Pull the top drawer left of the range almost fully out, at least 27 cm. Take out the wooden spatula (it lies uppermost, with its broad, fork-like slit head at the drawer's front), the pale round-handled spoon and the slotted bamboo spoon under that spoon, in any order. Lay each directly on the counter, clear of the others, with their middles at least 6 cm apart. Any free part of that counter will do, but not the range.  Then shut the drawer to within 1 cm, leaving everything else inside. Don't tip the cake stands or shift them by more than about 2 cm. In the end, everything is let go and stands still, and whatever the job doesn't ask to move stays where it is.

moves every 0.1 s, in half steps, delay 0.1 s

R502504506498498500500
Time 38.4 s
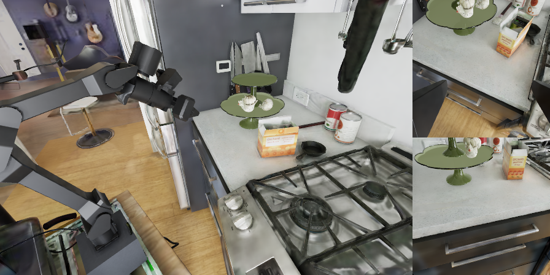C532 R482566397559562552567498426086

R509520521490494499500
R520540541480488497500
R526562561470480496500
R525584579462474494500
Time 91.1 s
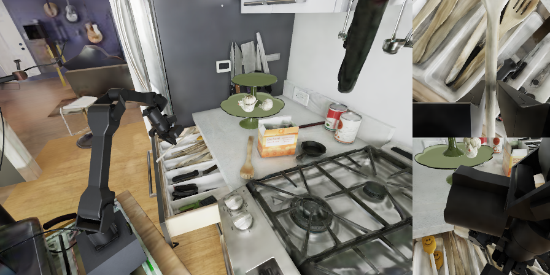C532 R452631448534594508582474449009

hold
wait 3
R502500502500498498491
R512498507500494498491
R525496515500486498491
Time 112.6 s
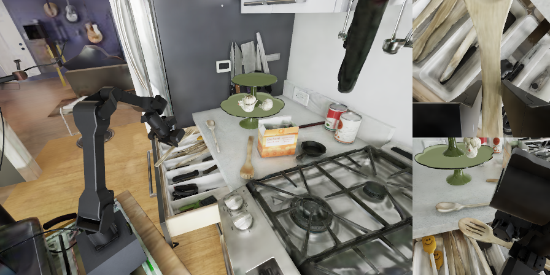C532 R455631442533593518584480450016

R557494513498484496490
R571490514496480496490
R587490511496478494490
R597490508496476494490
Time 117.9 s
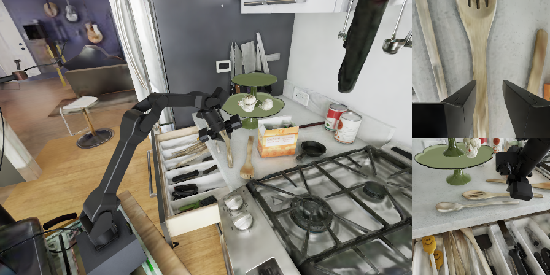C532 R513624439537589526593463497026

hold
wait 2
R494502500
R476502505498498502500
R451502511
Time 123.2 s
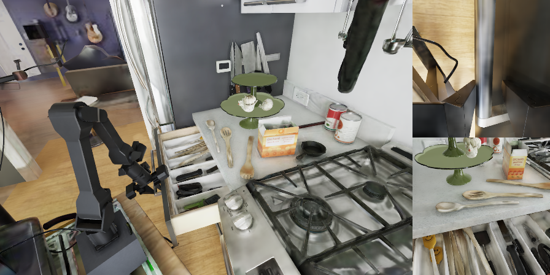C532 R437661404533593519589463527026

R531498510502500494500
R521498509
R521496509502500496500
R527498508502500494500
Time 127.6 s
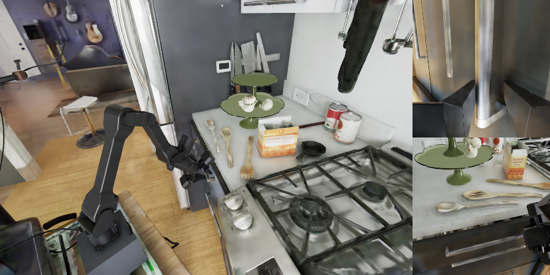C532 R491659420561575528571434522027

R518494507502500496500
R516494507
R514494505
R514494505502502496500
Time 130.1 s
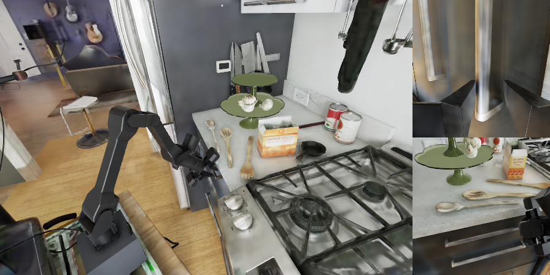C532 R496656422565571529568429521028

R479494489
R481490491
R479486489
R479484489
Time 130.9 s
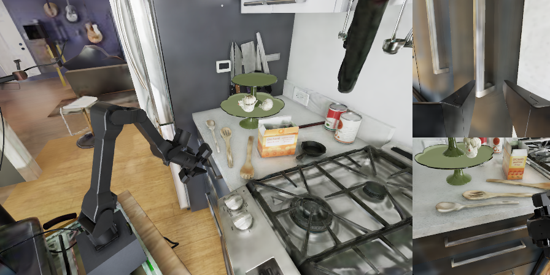C532 R489647419565570529567429520028

R481486491
R488496495
R496504494
R498506494
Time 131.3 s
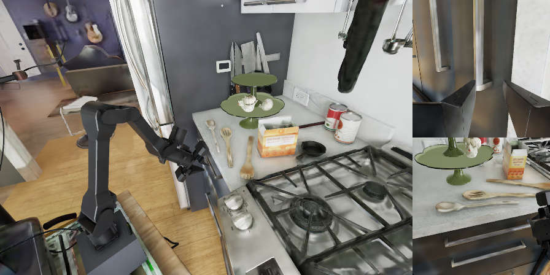C532 R487645419565570529567429520028

R496508494
R496506496
R496506498
R498506496
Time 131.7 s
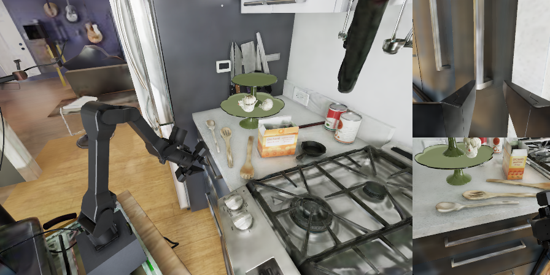C532 R487645418565570529567429520028

R498504498
hold
hold
hold
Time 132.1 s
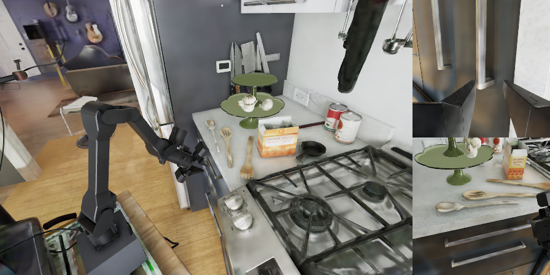C532 R487646418565570529568429521028

hold
hold
hold
hold
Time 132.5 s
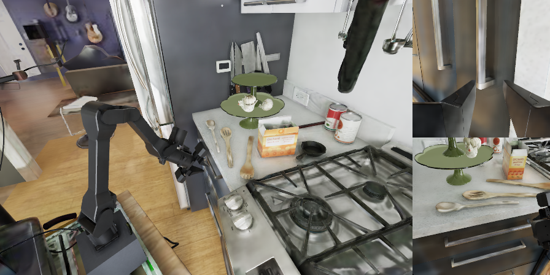C532 R487646418565570529568429521028

hold
hold
hold
hold
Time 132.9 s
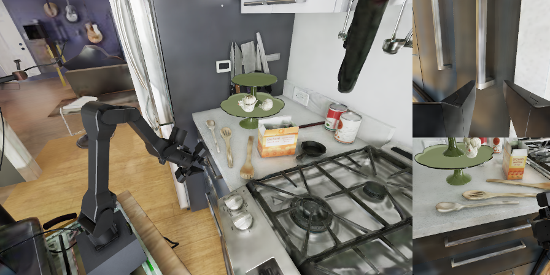C532 R487646418565570529568429521028

hold
hold
hold
hold
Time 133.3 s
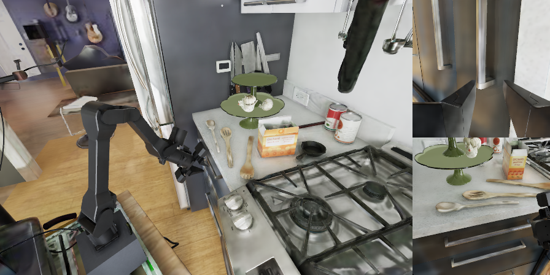C532 R487646418565570529568429521028

done
